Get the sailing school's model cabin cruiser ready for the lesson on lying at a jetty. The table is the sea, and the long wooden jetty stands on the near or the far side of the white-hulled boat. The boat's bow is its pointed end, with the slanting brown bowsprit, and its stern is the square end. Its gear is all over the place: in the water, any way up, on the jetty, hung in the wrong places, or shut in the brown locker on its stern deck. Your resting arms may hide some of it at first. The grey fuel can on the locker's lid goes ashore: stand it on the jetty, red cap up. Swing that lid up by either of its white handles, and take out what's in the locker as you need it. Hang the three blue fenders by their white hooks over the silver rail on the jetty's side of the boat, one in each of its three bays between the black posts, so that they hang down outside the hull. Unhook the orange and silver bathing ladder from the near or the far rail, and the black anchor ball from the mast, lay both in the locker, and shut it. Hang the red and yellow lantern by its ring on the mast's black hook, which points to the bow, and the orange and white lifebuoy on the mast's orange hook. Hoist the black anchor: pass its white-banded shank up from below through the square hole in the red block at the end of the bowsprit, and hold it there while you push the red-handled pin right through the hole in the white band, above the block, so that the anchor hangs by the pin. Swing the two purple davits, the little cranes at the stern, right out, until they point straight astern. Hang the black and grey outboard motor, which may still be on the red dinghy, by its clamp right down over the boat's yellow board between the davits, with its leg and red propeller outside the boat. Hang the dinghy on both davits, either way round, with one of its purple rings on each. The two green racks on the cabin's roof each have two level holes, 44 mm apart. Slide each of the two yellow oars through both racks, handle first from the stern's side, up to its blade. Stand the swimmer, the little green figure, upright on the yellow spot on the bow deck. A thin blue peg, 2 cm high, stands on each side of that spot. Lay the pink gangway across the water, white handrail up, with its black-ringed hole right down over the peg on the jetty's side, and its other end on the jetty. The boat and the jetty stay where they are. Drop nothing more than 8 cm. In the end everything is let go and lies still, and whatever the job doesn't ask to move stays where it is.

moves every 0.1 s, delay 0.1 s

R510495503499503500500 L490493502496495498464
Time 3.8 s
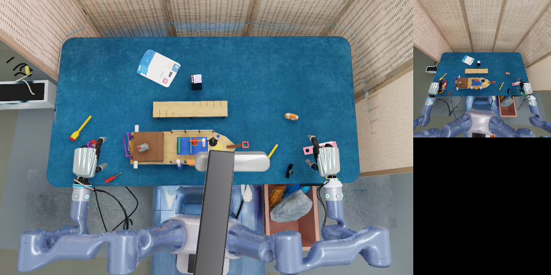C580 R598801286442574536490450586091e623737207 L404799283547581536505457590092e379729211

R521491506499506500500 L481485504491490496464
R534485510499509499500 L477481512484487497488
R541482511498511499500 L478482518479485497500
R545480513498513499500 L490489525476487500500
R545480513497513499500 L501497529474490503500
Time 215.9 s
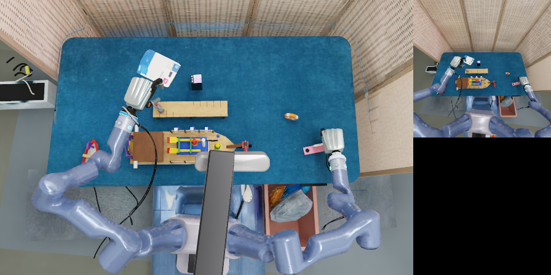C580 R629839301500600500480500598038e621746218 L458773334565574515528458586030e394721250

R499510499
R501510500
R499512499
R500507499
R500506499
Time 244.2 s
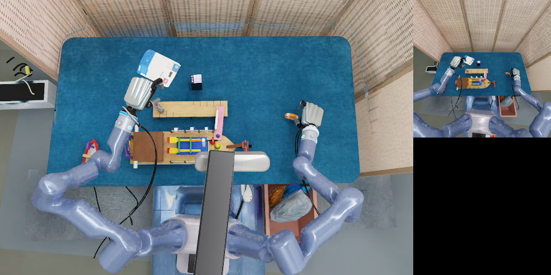C580 R599831329455587518528495596045e612754236 L458773334565574515528458586031e394721250

R506506501
R506506500
R504505500500500501500
R502503499
R500502499
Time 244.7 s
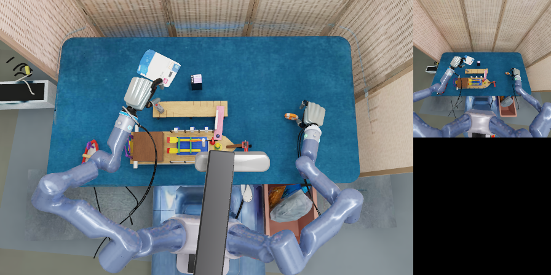C580 R601833330454587518527495596045e612756235 L458773334565574515528458586031e394721250

hold
hold
R497508501500499501500
R493514502
R494511500
R495509500499500501500
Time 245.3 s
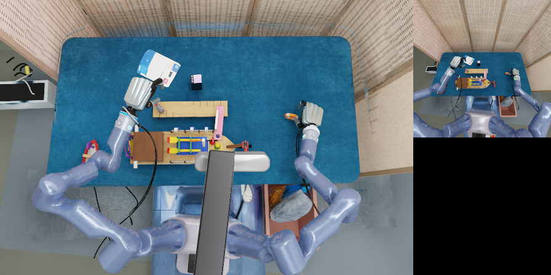C580 R599837331452586517526495596045e611758236 L458773334565574515528458586031e394721250

R496510502
R494511501
R495508500
R497506501500499501500
R497506501
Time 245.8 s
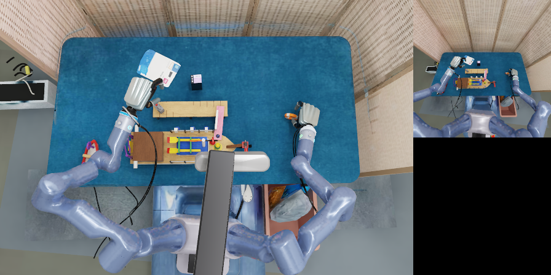C580 R597840332452586517526496596045e609761236 L458773334565574515528458586031e394721250

R496507500
R496508500
R497506501
R498503501
hold
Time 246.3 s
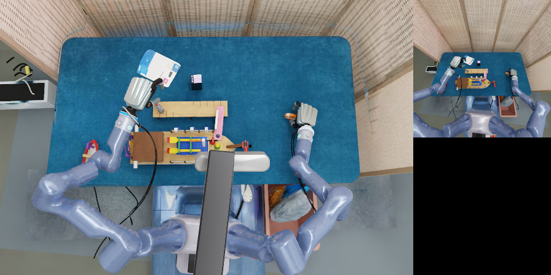C580 R596843332451586517526496597045e608763237 L458773334565574515528458586031e394721250

hold
hold
hold
R500501499499499501460
R500501499499499501460
R502500500500500500479
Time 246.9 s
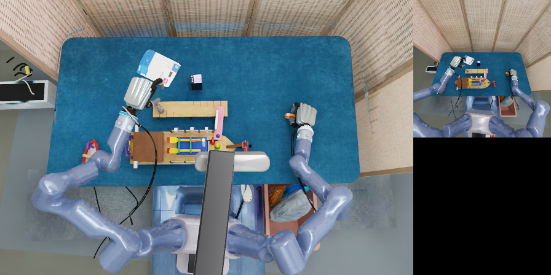C580 R595843332450585515525497597011e608763237 L458773334565574515528458586031e394721250

R502500500500501500492
R501500500500501500492
R501500500500500500492
hold
hold
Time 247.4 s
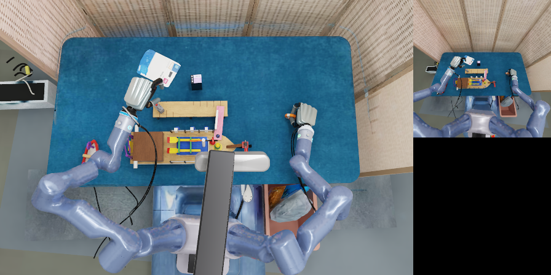C580 R596843332450585516525497597011e609763237 L458773334565574515528458586031e394721250

hold
hold
R501487500
R501475500
R496466501501499497492
R490464500502497494492
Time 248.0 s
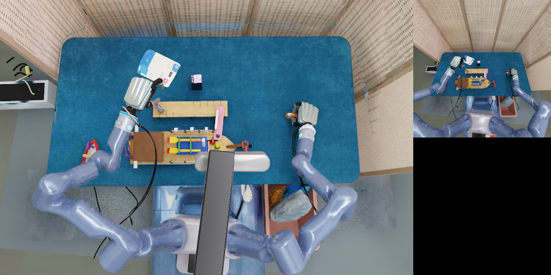C580 R595835331452586515524496597011e610757238 L458773334565574515528458586031e394721250

R475463497504492487492
R465463494506488481492
R456464493507486482492
R458465493507486483492
R457467492507486484492
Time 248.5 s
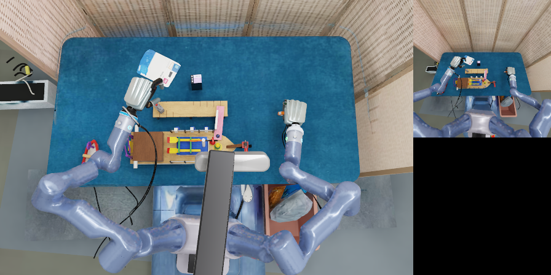C580 R579819328473595515502485599011e609750242 L458773334565574515528458586031e394721250

R454468492507486486492
R453471491507486488492
R452472490507486489492
R451474489507487489492e479493521
R450474489507487490492e476493522
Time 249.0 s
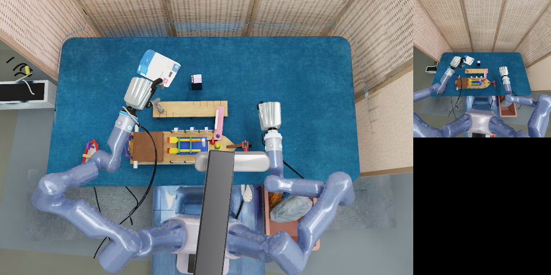C580 R553802323494597524470475592011e601746251 L458773334565574515528458586031e394721250

R450476488507486490492
R450477488507486491492
R448479487507486492492
R448479486508485492492
R448481485509485492492
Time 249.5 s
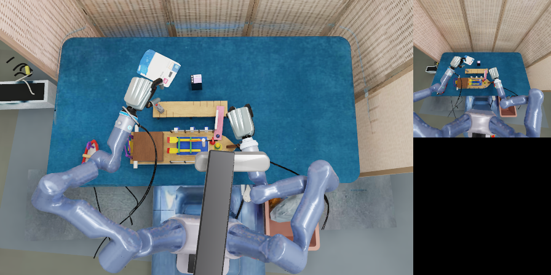C580 R529791317503594535445472579011e590744259 L458773334565574515528458586031e394721250

R448482485509486492492
R447484484509485492492
R447485483509485492492
R448488482511484492492
R446490481512483492492
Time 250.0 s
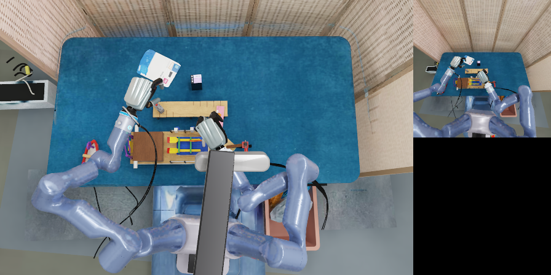C580 R503783309505585552423470556011e574743265 L458773334565574515528458586031e394721250

R448495479513482489492
R448499476515481488492
R457510475516481486492
R466518475517481485492
R484527479516484484492
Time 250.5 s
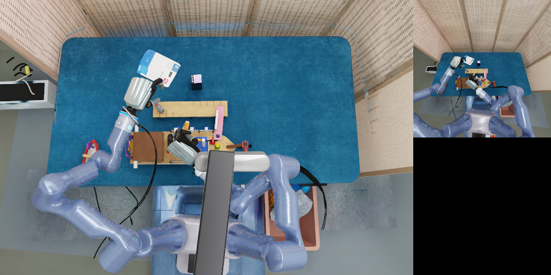C580 R477784297501565576403481517011e560742267 L458773334565574515528458586031e394721250

R498532481515486484492
R507529486510490487492
R511524491507494490492e499503500
R507512497504497495492
R502503498
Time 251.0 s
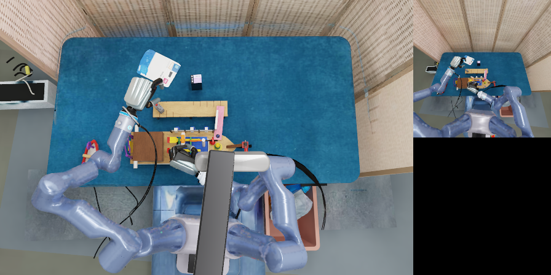C580 R479797291500551586400500499011e557745267 L458773334565574515528458586031e394721250

R499498499
hold
hold
R506501500
R511503500500499499492
R515504500
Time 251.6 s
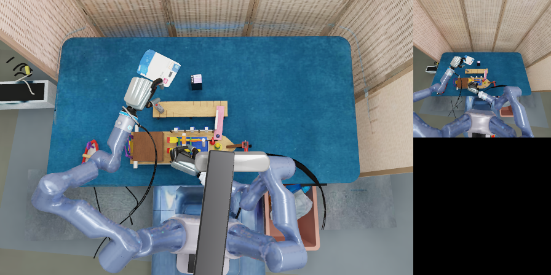C580 R481797290499551586400501498011e558745267 L458773334565574515528458586031e394721250

R514504500
R509503500
R508502500
R508502501
R509503501
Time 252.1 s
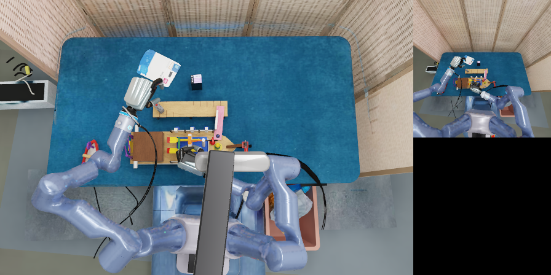C580 R486799290499551586400501498011e561745267 L458773334565574515528458586031e394721250

R506502501499500500492
R504504501
R504505500
R504507499
R503505500
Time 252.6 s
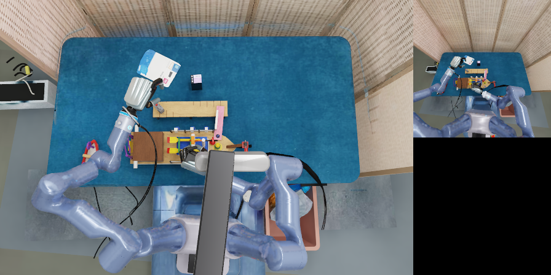C580 R488801290499551586400501497011e563746267 L458773334565574515528458586031e394721250

R502503500
hold
hold
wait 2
R500500500500500500525 L490498494498497500491
R500500500500500500525 L479495488496494499491
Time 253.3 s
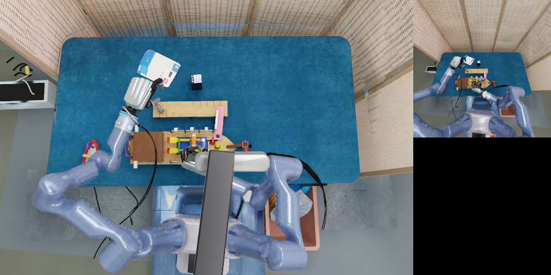C580 R489802290499551586400501498013e563747267 L458773334565574515527458587031e393720248

R500500500500500500515 L462494485493489499482
R500500500500500500505 L453495483491486500484
L448501484488483505489
L447508486484482508495
R500494490 L454515488483484512500
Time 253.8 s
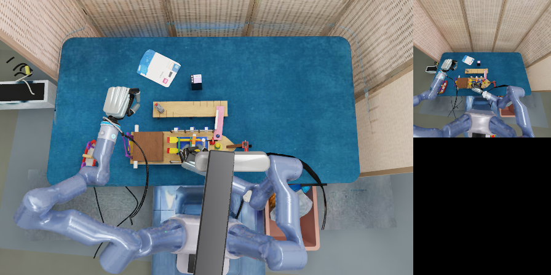C580 R489802290499551586400501498028e563747267 L435774325558580516505478597000e394705240

R500488480 L460521490483485516500
R505482479497501504500 L472526488483487518500
R509478483496503508500 L478529486485489520500
R519477499492507515500 L486531483488491522500
R526479511488510521500 L489533481490492524500
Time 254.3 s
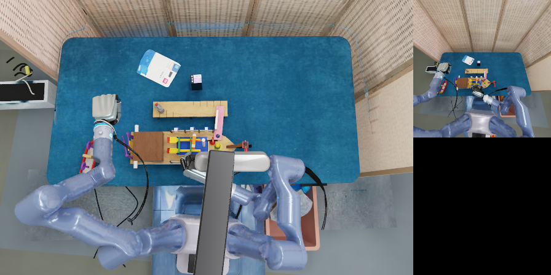C580 R492793282495558582401489502028e568747266 L418787318521598500486503599000e406698247

R532478519488512522500 L495534476492493525500
R533480519486511522500 L497534473493494526500
R536482523486511521500 L501533470495496527500
R537483525485511521500 L502532469497497528500
R539485526485511520500 L503528473498499522500
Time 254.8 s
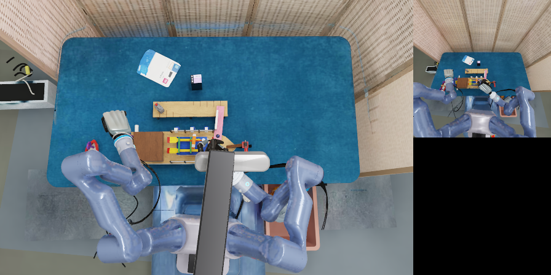C580 R509784293483574565415456529028e582746262 L416804305474596490473503596000e425716268

R540487528485512519500 L504524479498500516500
R542489530484512519500 L501521488500500510500
R543490531483512519500 L502521494500500504500
R544492532483512518500 L500519497e512517500
R544493532483511518500 L500519499e512513500
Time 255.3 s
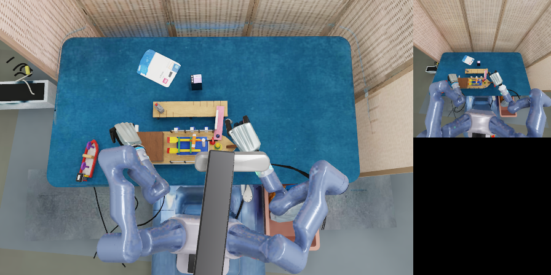C580 R528778307466582546441443557028e595736256 L417814299460591489473500596000e438736274

R545494532483511517500 L500511500
R545494533483511517500 L500503499
R543494531483509517500
R543494529483508516500
R533496522487506511500
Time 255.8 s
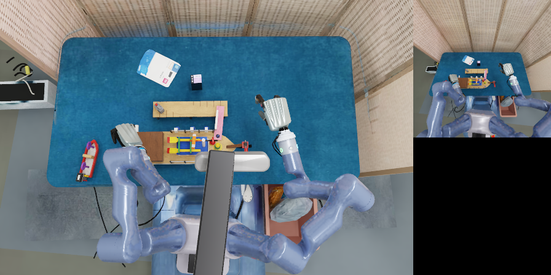C580 R550775323443577527472451582028e603718245 L417817299459591489473500596000e441738274

R524497515491505507500 Le509497500
R510499506495502504500 Le509497500
R503499502
R498500500
hold
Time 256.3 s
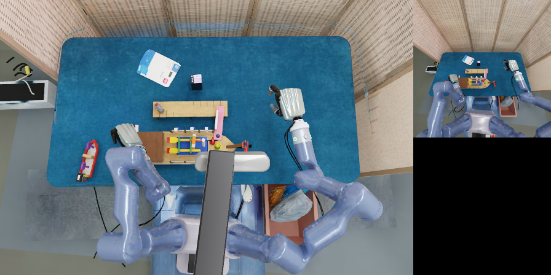C580 R558774328437575522482458589028e604712240 L417817299460591489473500596000e443738274

hold
L499501500500498500500
L497502499500495500500
L496503499500494500500
L497505499499494500500
L496506498499494500500
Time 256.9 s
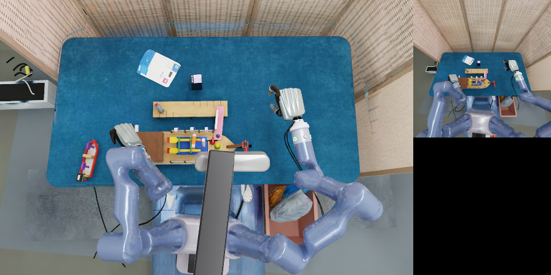C580 R558774328437574522482458589028e604712240 L416818299460590486466499594000e443738274

L496506498500493499500
L496504497500493500500
L495501498500494500500
L495500498500494500500
L494500498500493500500e502498500
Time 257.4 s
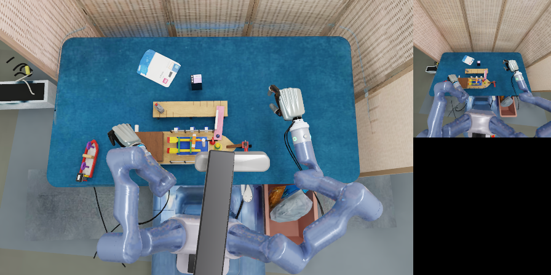C580 R558773328437574522482458589028e604712240 L414819298462591482457500590000e443739274

L494500498500493500500
L495499498500494500500
L496499498500494500500
L495499498500494500500
L494499498501494500500
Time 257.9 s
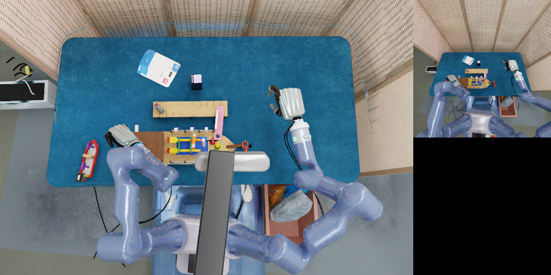C580 R558773329437574522482458589028e604712240 L412820297464591477447501585000e443738274

L494499497501493501500
L495499497500493501500
L495499497500494500500
L495499496500494500500
L495500496500493500500
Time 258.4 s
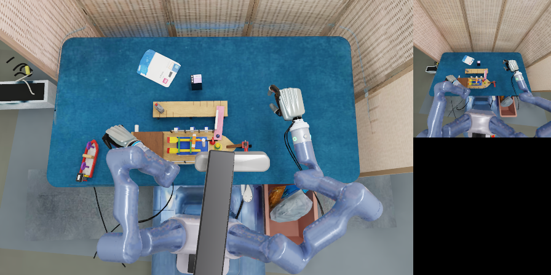C580 R558773329437574522482458589028e604712240 L410820295467591474438500579000e442738274

L495500497500493500500
L495500496500493500500
L495500496500493500500
L495499495500494500500
L496499495500494500500
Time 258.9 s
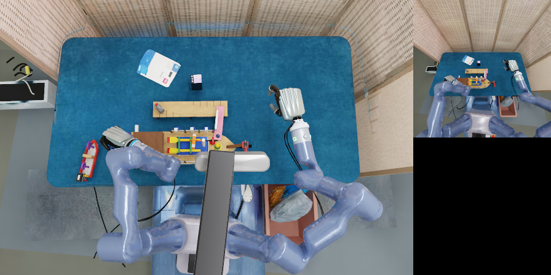C580 R558773329437574522482458589028e604712240 L408820294470591471431500572000e442739274

L496500495500493501500
L496500496500493501500
L496500495500493500500
L496500494500493500500
L496500494500493500500
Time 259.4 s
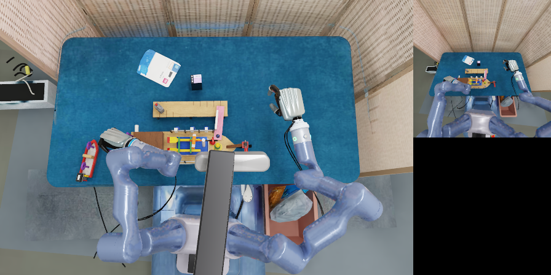C580 R558773329437574522482458589028e604712240 L407820292473591467422500563000e441740273

L496500495500494500500
L496500494500494500500
L497500494500493500500
L497500494499493501500
L497500494500494501500
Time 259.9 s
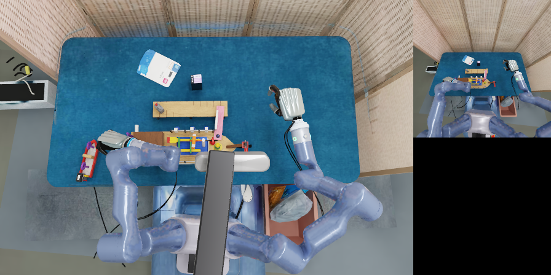C580 R558773329437574522482458589028e604712240 L406819290477591465417500555000e441740273

L498500494500494500500
L498500494500494500500
L498500494500494500500
L498500495499496500500
L498500495
